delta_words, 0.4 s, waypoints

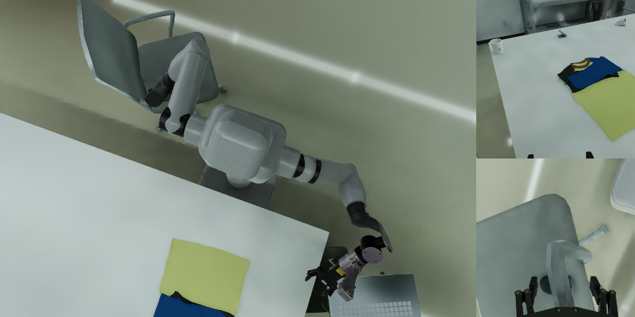R -290 1440 598, 28 89 37, 0 38 -92, 71. L 285 1099 -278, -58 56 -59, -72 -3 69, 71. Camera 1367, 0 99 17, 100 0 0

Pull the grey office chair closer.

R right 2 down 7 away 3 tipaway 0 close 41
